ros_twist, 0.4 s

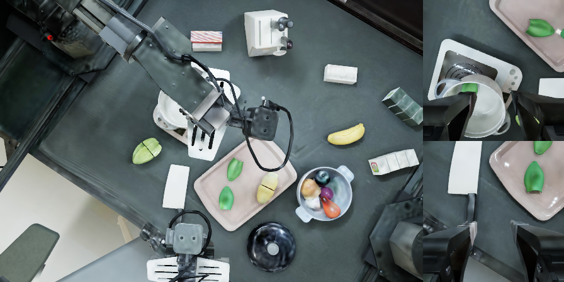R -254 -30 69, 38 22 -90, 50 -86 0, 39. L -30 74 147, 7 0 -100, -92 -38 -6, 39. Camera -108 8 731, 8 6 -99, 54 -84 -1

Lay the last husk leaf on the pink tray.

right_twist: {linear: {x: -0.015, y: 0.027, z: -0.023}, angular: {x: -0.05, y: 0.02, z: -0.08}}
right_gripper: {position: 0.039}
left_twist: {linear: {x: 0.011, y: 0.009, z: 0.004}, angular: {x: 0.02, y: -0.01, z: -0.16}}
left_gripper: {position: 0.038}
